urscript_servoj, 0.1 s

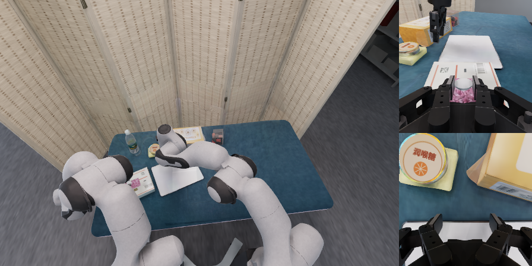R joints 35 57 6 -69 -10 135 -22, 619 252 56, 15 8 -99, 37 -93 -2, 71. L joints 22 38 33 -118 -67 84 117, 414 473 92, 36 -84 -40, -92 -40 0, 26. Camera -63 80 1121, 63 -3 -78, -5 -100 0
servoj([0.6141, 0.9962, 0.1125, -1.2073, -0.1796, 2.3591, -0.3753]) # right
rq_move(41) # right
servoj([0.3883, 0.6708, 0.5674, -2.0546, -1.1647, 1.4712, 2.0379]) # left
rq_move(176) # left

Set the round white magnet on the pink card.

servoj([0.6227, 1.0200, 0.1053, -1.1781, -0.1877, 2.3559, -0.3693]) # right
servoj([0.4024, 0.6946, 0.5578, -2.0317, -1.1740, 1.4636, 2.0403]) # left
rq_move(255) # left
